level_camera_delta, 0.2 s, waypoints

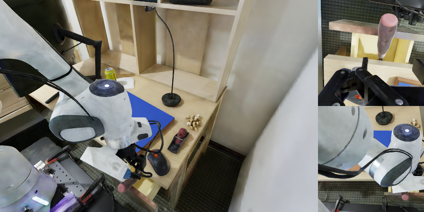R -112 531 283, 1 100 0, -89 1 46, 71. Camera 616, -1 65 76, 100 1 0

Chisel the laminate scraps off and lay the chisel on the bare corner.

R496550496499500502499
